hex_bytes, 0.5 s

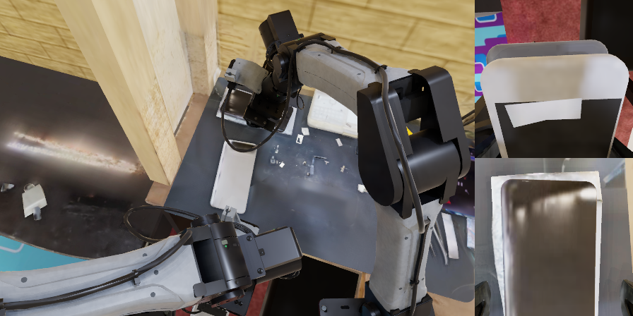R 46 670 436, -30 93 22, 34 -11 93, 93. L -30 625 55, -4 100 -1, 94 3 -35, 60. Camera 703, 0 91 42, 100 0 0

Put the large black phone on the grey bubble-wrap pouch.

6E77DE62B82B7DD8030A4B2270683E7F47E7772CCD
